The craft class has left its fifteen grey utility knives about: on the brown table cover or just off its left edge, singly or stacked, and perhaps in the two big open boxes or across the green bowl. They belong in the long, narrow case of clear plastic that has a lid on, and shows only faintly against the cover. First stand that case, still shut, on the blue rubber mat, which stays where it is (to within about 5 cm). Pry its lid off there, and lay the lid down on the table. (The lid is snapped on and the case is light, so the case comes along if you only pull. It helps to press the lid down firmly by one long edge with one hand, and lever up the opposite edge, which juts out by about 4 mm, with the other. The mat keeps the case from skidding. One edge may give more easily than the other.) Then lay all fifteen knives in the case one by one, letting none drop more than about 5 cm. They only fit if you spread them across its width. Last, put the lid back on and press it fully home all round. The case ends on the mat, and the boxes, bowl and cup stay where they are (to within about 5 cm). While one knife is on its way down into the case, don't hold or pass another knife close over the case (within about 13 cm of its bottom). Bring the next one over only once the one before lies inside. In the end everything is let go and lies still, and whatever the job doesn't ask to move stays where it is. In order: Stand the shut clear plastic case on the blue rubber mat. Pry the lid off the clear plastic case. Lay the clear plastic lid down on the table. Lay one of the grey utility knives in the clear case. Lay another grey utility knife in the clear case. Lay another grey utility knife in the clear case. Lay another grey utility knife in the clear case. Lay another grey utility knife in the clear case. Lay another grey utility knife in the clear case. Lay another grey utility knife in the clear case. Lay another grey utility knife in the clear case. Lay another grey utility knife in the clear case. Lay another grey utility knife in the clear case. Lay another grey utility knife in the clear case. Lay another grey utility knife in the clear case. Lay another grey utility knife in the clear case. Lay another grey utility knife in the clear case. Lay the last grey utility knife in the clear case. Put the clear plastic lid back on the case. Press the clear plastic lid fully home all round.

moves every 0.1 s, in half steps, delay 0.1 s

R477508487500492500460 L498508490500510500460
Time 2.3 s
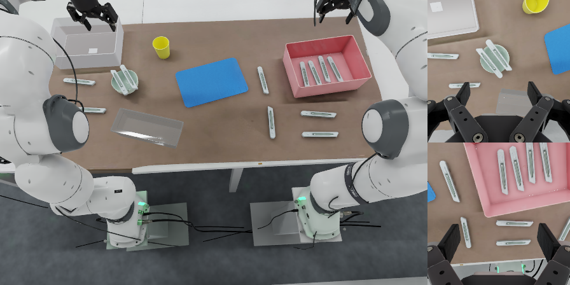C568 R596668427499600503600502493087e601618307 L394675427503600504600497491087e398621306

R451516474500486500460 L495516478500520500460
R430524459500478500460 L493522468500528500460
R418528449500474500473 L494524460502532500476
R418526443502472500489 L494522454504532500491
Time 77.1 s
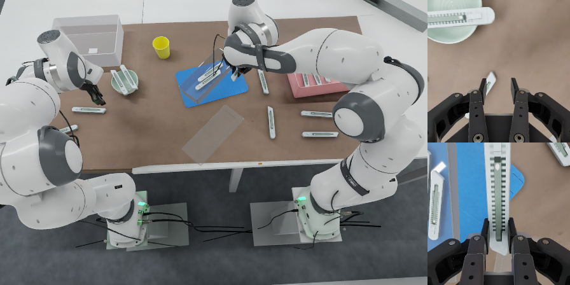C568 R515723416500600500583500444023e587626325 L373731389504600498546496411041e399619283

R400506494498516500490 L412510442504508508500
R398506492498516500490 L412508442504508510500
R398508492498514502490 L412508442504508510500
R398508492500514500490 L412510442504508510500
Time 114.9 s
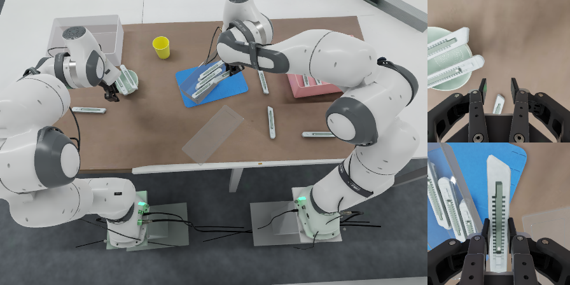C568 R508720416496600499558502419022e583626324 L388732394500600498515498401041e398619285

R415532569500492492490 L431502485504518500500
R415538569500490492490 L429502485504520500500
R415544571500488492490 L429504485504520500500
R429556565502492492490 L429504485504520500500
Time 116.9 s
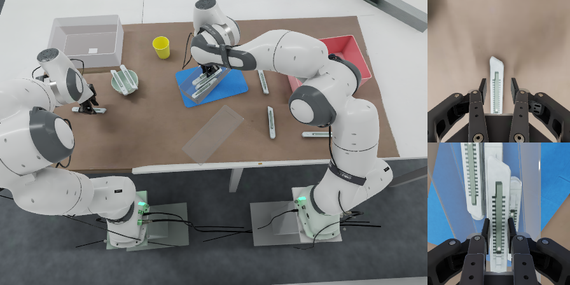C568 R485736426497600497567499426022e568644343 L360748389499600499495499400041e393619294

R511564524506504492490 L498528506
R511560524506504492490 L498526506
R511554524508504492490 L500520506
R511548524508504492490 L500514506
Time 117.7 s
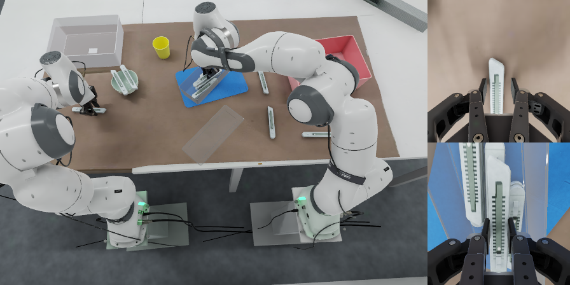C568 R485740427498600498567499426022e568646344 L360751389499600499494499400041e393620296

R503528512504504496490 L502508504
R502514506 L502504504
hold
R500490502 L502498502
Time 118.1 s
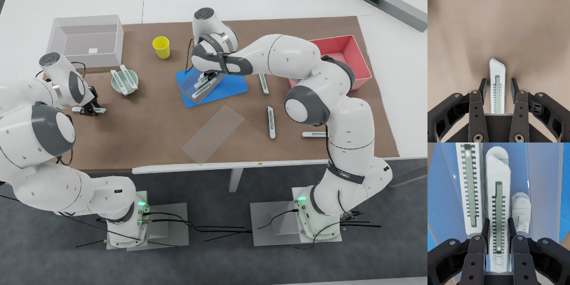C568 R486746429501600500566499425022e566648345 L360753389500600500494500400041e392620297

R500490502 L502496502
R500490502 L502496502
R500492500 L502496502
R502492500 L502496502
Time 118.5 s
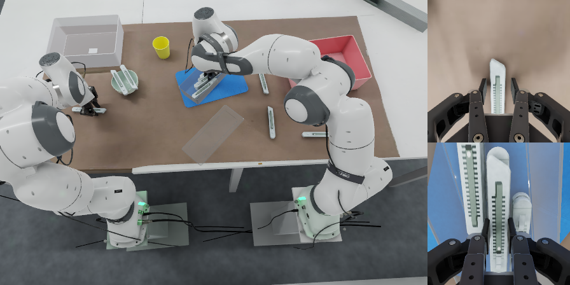C568 R486745429500600500566500425022e566648345 L360753389501600500494500400041e392620298

R502494498 L500496502
R502496498
R504498496
R504500496
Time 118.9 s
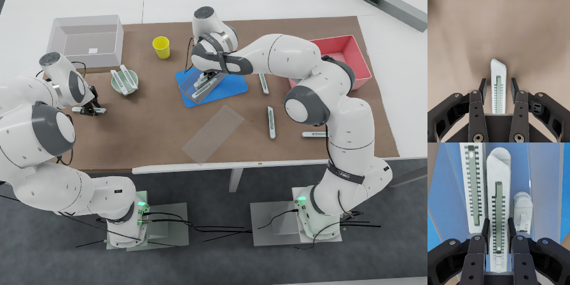C568 R486745429500600500566500425022e566648345 L360753390500600500494500400041e392620298

R504500496
R504500496
R504500496498500500519 L502500498500500500460
R502500498498500500519 L502500498500500500460
R502500498498500500519 L502500498500500500461
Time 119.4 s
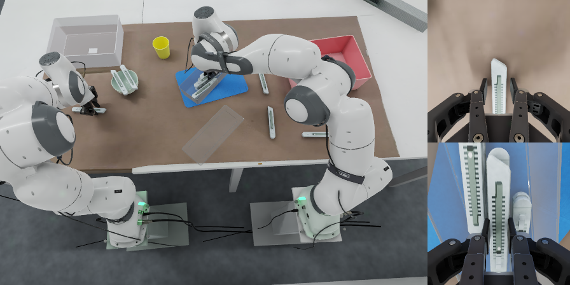C568 R486745429500600500566500425025e566648345 L360753390500600500494500400031e392620298

R500500498500500500513 L500500498500500500477
L500500498500500500478
L500500498500500500478
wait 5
R500462500 L500452498
R500422500 L500404498
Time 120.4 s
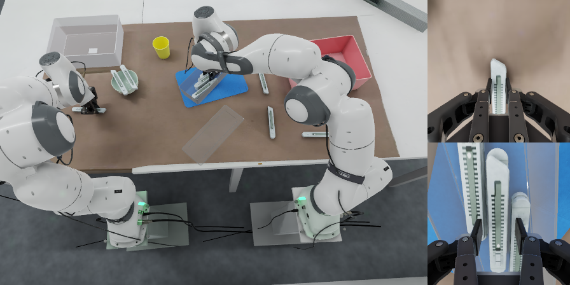C568 R486744429501600500566499425041e567647345 L360752390500600500494500400022e392620297

R516400499 L516374503500498500490
R530392497498498502500 L532360509500494502490
R548420494498490502500 L555394516500490504490
R564450495496482504500 L571432523498488506490
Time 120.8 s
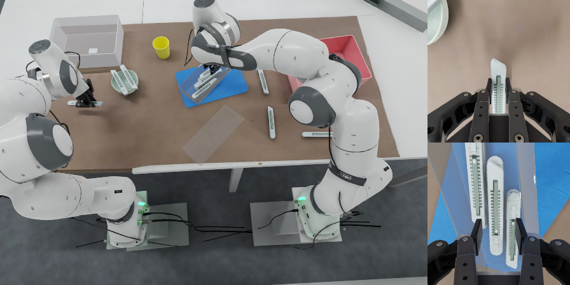C568 R489731429502600502566500425041e569643342 L363737391503600501495501400022e394619289

R574480491494476504500 L579468527498486506490
R581498485494476504500 L581488531496484506490
R581502483494476504500 L581494533496484504490
R577500481496476506500 L581494537496484504490
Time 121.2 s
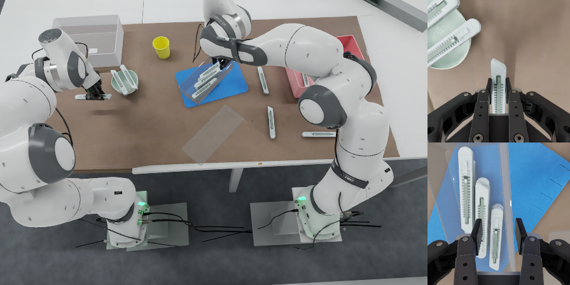C568 R500726430503600501572498430041e574638339 L376731395502600502501502400022e396619285

R575496481498476508500 L580494541496482502490
R575496483498476508500 L582496543496482502490
R575494483498478508500 L582498545496482502490
R575494483498478508500 L584500546494482502490
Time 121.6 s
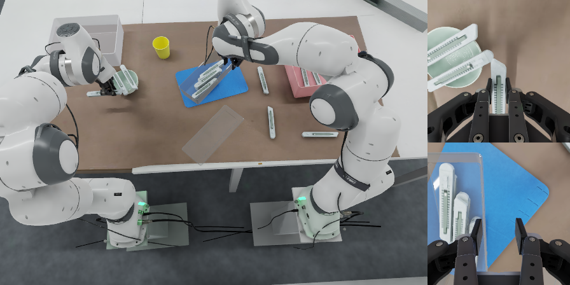C568 R512726429504600500578497438041e579633335 L388729399501600502508502400022e397619287

R573496485498478508500 L584500546494482502490
R573496487500476508500 L586500546494482502490
R573496487500476508500 L586500548496482500490
R573496487500478508500 L586500548496482500490
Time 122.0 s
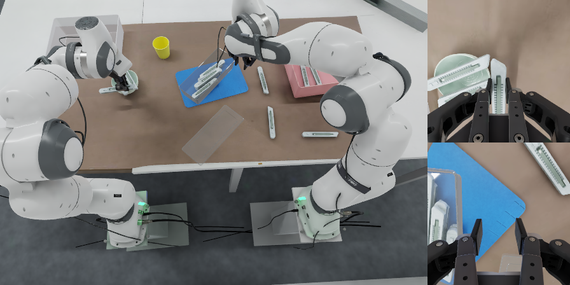C568 R524725428503600499584497446041e584629331 L401729404500600502516502401022e399619292

R575494487500478508500 L586500546496482500490
R573494489500478508500 L586500546496482502490
R573494489502478508500 L588500546496482502490
R572494491502478508500 L588502548496482502490
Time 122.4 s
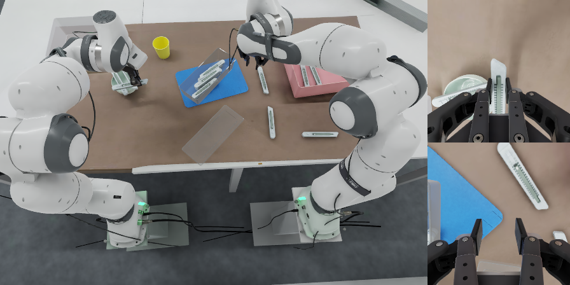C568 R536725427503600499589496454041e588626326 L415728410501600502523502403022e401620297

R572494491502478508500 L586502548496484502490
R572494491500478508500 L586502548494484502490
R570492491502478508500 L584502550494484502490
R570492493502476508500 L584502550496482502490
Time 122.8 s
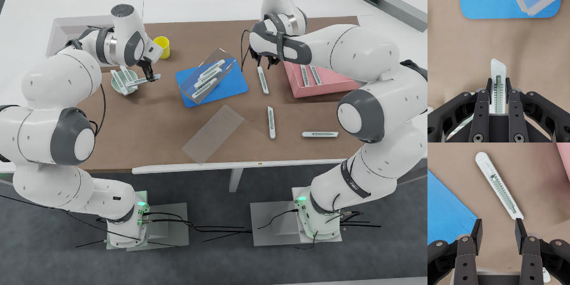C568 R548724427504600499593496463041e592623322 L428727415501600502530501405022e403621303

R570494493502476508500 L584502552496482502490
R570494491502476508500 L584504550496482504490
R570494493502478508500 L584504550496482504490
R568494493502478508500 L584504552498484506490
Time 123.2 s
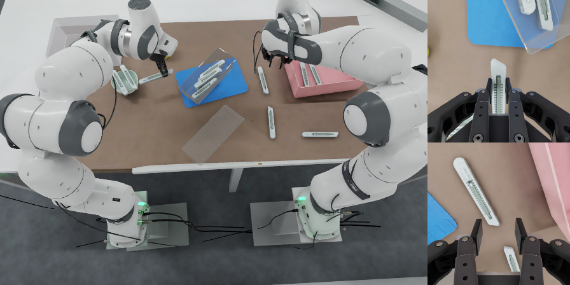C568 R560724426504600499596496472041e594622318 L442726420503600501537500407022e406623310

R568494495502478508500 L580504553498484506490
R568494495502478508500 L578504555498484508490
R568496495504478508500 L576504555498484508490
R568496495504478508500 L576504557498484508490
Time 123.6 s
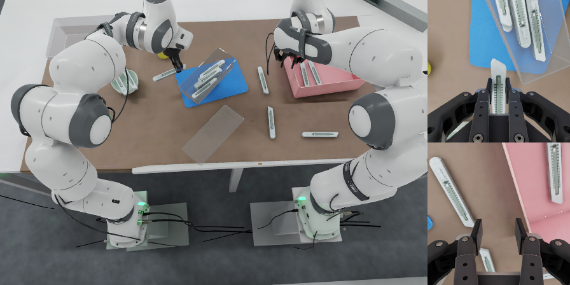C568 R572723425504600498598496481041e597621316 L456725424504600500544499410022e409626317

R568498495504478508500 L578504557500482508490
R568498495504478508500 L578504559500482508490
R568502497504476508500 L578504559500482508490
R568504497504476508500 L578504559500484508490
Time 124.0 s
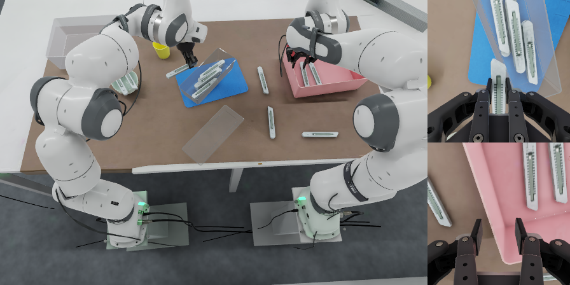C568 R584723424503600498600497491041e599620313 L469724429504600500551498414022e414631325

R566510497504476508500 L576506561500482508490
R566514497504478508500 L576506561500482508490
R564518499504478506500 L575506563500482508490
R564520499504478506500 L577508563502482508490
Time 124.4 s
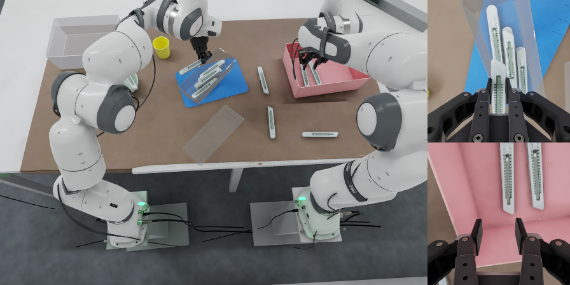C568 R596725424503600498600497501041e600619312 L482723434503600499556497417022e420638332

R564524499504476506500 L573514565502480508490
R564528501504476506500 L569522563502480508490
R562536503504476506500 L552536558502484506490
R558542504504476506500 L534546553502488506490
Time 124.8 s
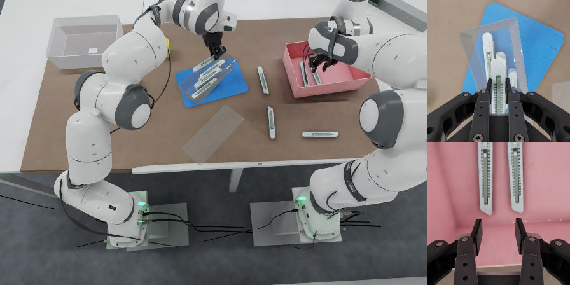C568 R607729423502600498599498511041e602619312 L496723438503600499562497421022e427647339

R546554506504482506500 L508554546502490506490
R534564509502488506500 L490556540504492508490
R517574513502492504500 L481550535504492508490
R505576516502494504500 L479540533504494508490
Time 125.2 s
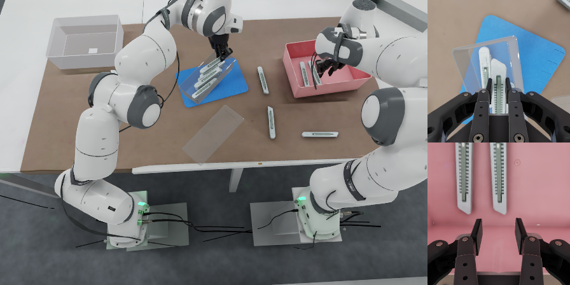C568 R614735421502600499598498517041e603620314 L500730441503600497563496423022e431655344

R499562518502494504500 L483530533506494506490
R499552518502494504500 L483530535508494506490
R499544518502494504500 L483534535508494504490
R499530516504494504500 L483530533508494504490
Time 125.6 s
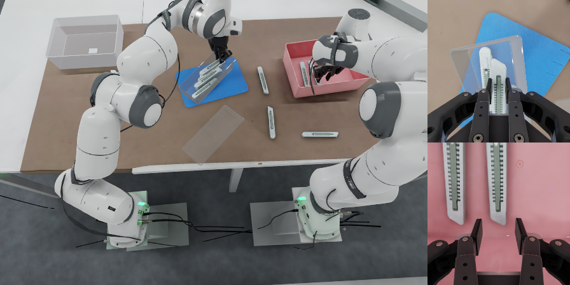C568 R615743421502600498598498518041e604621318 L500734442502600497564496423022e431656345

R497528516504494504500 L483534533506494506490
R497526514504496504500 L481534531506494506490
R497526514504496504500 L481534531506494506490
R497528514502496504500 L481534531506494504490
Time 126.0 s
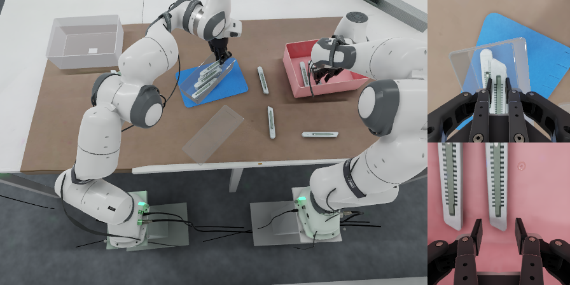C568 R615746421502600499598498518041e604622320 L500737443502600497564496423022e432657345

R499530514502496504500 L481534531506494504490
R499530516502496504500 L481534531506494504490
R499526516504496504500 L481530529506494504490
R499520516504496504500 L481524529506496504490
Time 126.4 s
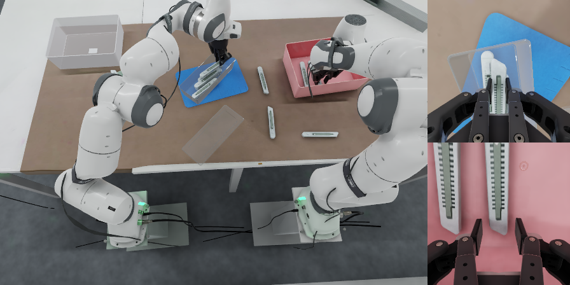C568 R615749421502600498598498518041e604622321 L500739443502600497564496423022e432659346

R499516514504496504500 L481520527506496504490
R499512514502496504500 L481516527506496504490
R499510514502496504500 L481514527506496504490
R499510514502496504500 L481514527506496504490
